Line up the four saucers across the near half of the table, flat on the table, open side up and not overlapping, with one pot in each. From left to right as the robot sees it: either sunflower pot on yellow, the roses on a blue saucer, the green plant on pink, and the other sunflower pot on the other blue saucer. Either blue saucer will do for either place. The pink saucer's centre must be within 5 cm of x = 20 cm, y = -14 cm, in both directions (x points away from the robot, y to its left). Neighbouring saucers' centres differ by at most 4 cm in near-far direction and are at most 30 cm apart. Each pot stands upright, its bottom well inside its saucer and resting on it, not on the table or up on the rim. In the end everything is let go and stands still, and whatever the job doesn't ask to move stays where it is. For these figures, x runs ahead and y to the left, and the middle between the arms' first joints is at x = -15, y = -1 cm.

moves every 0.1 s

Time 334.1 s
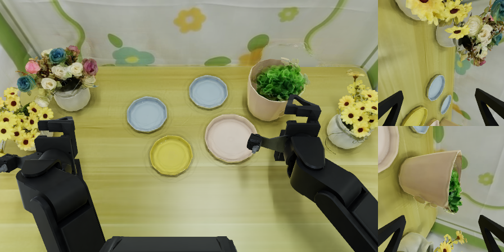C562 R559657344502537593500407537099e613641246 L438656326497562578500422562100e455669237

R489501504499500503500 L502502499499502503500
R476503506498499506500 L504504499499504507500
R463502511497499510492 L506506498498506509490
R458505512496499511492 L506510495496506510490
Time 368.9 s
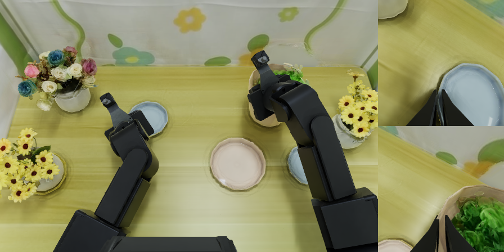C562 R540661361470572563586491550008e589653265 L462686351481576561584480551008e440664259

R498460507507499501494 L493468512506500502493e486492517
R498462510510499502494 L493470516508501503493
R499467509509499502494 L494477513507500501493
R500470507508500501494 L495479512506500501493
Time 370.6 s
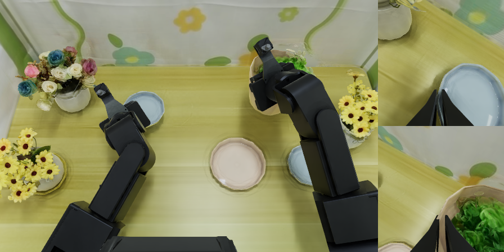C562 R539651363469566568586489550008e589652267 L460678355479572566584479550007e437663262

R489501479 L500501481
R481503468499501500494 L501504471
R477507463 L501509465
R469504462500500503494 L501507465
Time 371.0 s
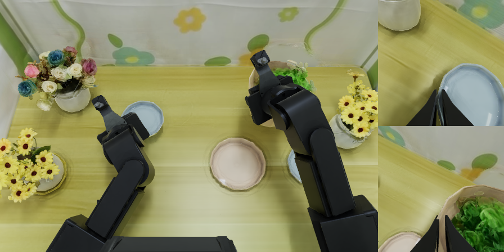C562 R537651353474566570588487546008e587656261 L460678345479572567584479550007e435665255

R475502473 L501504477
R477503473499500502494e491509485 L502504477
R480504470498503501494e489510484 L501504473
R473502463500503501494 L501507465
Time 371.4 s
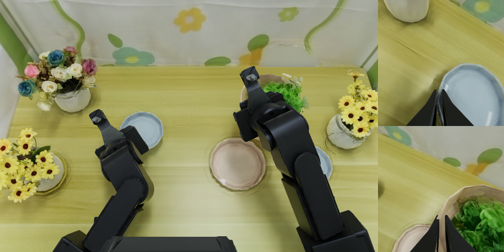C562 R531650344478566572590486540008e583659255 L460679336479571567584478549007e434666248

R475505470 L501507474
R474504471498501503494 L500504476
R480502470499504501494 L500502474
R473502465499504503494 L500506467
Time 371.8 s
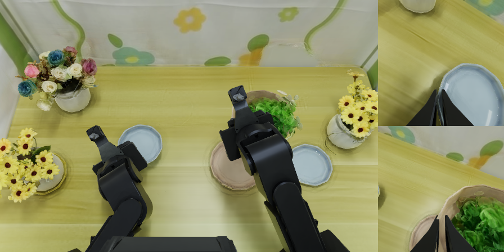C562 R525651334483565574593486534008e576664248 L460679327479571567584478549007e432667240

R475506469497501503494 L501508474
R480509478498501503494 L500507480
R488511484 L500508483
R486514483498501502494 L501512480
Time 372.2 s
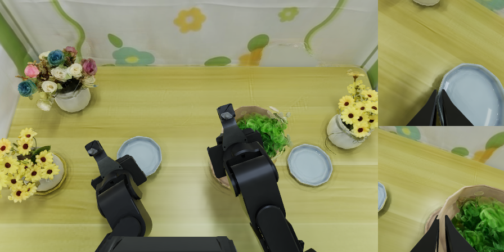C562 R521653326485565575594487531008e570667241 L460681321478571568584479549007e432668233

R487515484497501501494 L502513482
R489512491 L501511490
R492512495 L501510495
R494515495 L500511495
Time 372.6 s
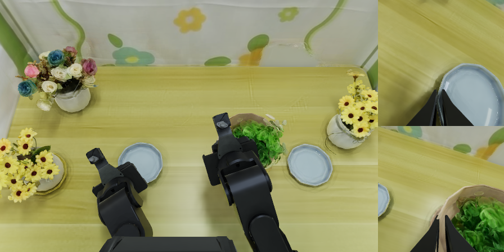C562 R519655324485564575595488530008e568667237 L460683318479570568584478549007e432668230

R495518495497499500494 L499514494
R495519495496499500494 L499514494
R496520496496499500494 L499514495497499500493
R496517496497499500494 L499513495497499500493
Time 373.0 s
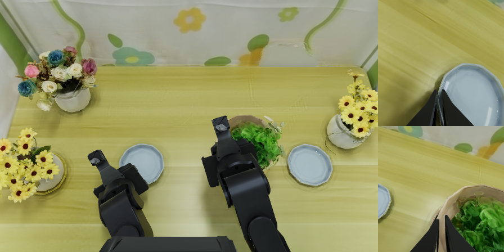C562 R518657324484563576595488530008e568667235 L461684318480570568585477548007e432668229

R496515495496499499494 L498512495497499500493
R496513495496499499494 L499510495497499500493
R496511496497499500494 L498509495497499500493
R496511497497499500494 L499509496
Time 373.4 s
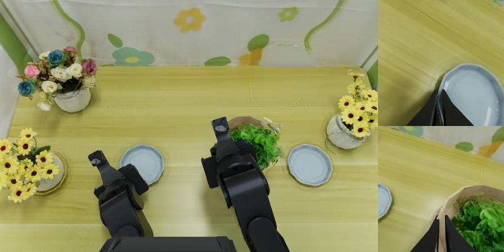C562 R518658324484564575595488530008e568667235 L460685318479570568585478548007e432668229

R497511496496499499494 L499508496
R497509496497500500494 L499507496
R498504498 L500504498
R499503499 L501502499
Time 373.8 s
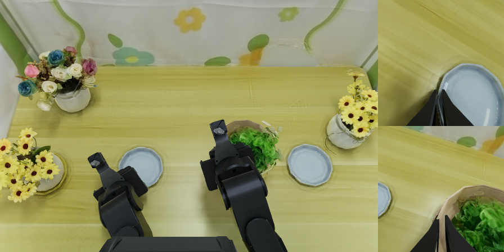C562 R518660323484566574595489530008e568667234 L460687317479571567584479549007e432668228

hold
hold
hold
R500501500500500500524 L501500500500500499523
R500501500499500500524 L501500500500500500523
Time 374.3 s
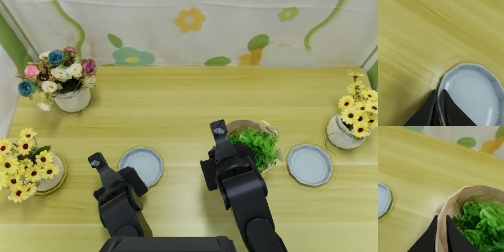C562 R518660323484565574595489530019e568667234 L460687317479572567585479549019e432668228

R500502500499500499519 L501500500500500500518
L499501499
hold
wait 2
R500495500 L499496499
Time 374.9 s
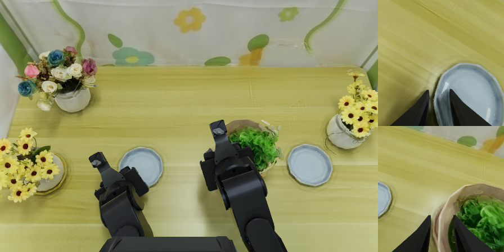C562 R518661323484566573595489530030e568667234 L460687317479572566584479549028e432668229

R500491500 L499491499
R502473501 L501477509503499502506
R504455503 L501465519507497503506
R515451511508502504506 L505470530510497503512
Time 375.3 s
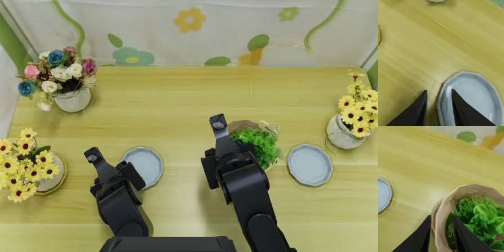C562 R519655323485569570594488531031e568667239 L458680320473569567583481553035e433668232

R525459516511503505506 L506482531510496504510
R537475514507505502500 L506493527508496505505
R530483509505504500500e515496502 L505498518505497504500e517502509
R530479512507504500505e515496503 L504497519504497503509e517501510
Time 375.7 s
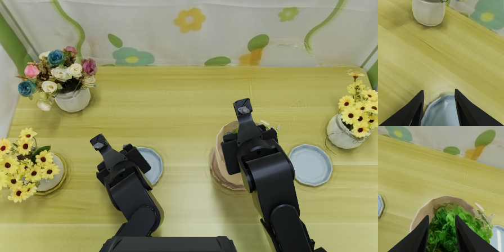C562 R528648328486565575596490526036e573666242 L459677328465560572581481556044e438668239

R532478512507504502505 L502495523506495504509
R540477515508505501500 L500494529507494506506
R532479511507504500500 L502495521505496503500
R531484508507505500508 L502497519504496504509
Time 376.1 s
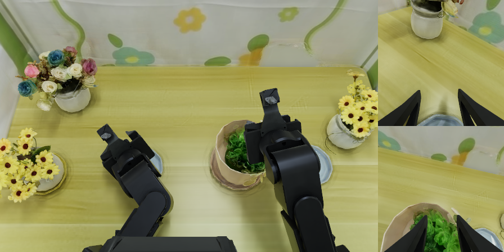C562 R538644332488560579597491522041e579664242 L458676336455551573578483560053e444668244

R533486508508505502508 L498496520505495506509
R544490508508507501505 L499496526505495506505
R533495503505506499500 L501495519504496503500
R530507498504506500511 L499497517504496504509
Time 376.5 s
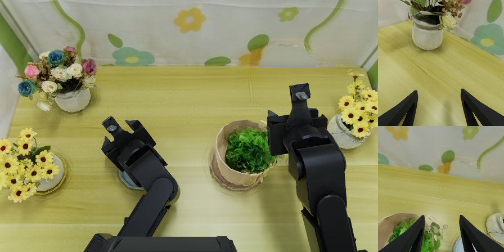C562 R549640336492550586599491514049e585662238 L457675342446543573575485564061e448667249

R533512497507508501511 L496497518505495506509
R543520494506510501506 L494497522505494507505
R530515495503507500500 L498497517503496504500
R527515494504507500512 L497498514502496504509
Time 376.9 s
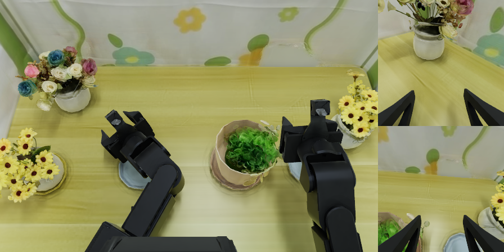C562 R560646335499542591600493504059e586661227 L454675347438534571571488569069e452666254

R529514495509508500512 L493497515504494506509
R536527489506510501507 L491497519504493506505
R524523491501507501500 L497497515503496503500
R524518493503507501511 L495498513502496504508
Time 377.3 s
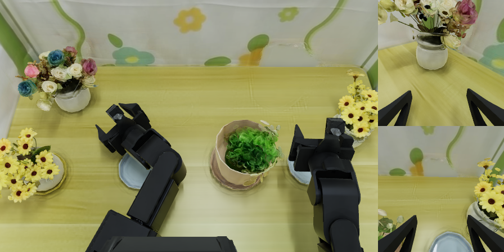C562 R570652334508532594600493494070e586660217 L450674352429525566566491574077e456665258

R526514494509508501511 L491498513503495506508e505494515
R533527489507510501507 L489499517503494507505
R521525490502506502500 L494496513503496505500
R522521492503507502511 L495500511501496503509
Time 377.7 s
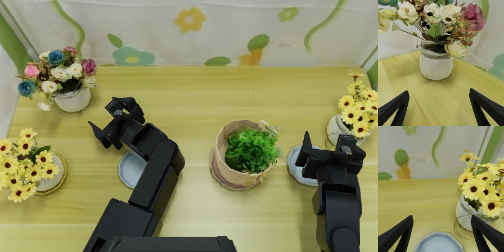C562 R579659332516522596599494485081e584660210 L445674355422516561561494579085e458663263

R527515494509508501511 L492498512502495506509
R531525490507509501507 L489498515503494507505
R522525490502507501500 L493498513502496504500
R518518492502506501511 L497501509500497502508e501493516
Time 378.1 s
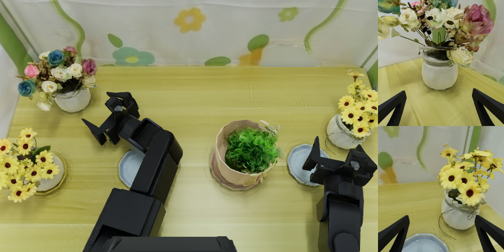C562 R588665330524512596597496476091e582660207 L441675358417508555555497583093e460661267

R516510494505505501511 L497499509501497503508e499493515
R518513494504505501507 L495493512502498505505
R515513494502505500500 L495494511502498503500
R512511494501504501500 L495497507502497502500
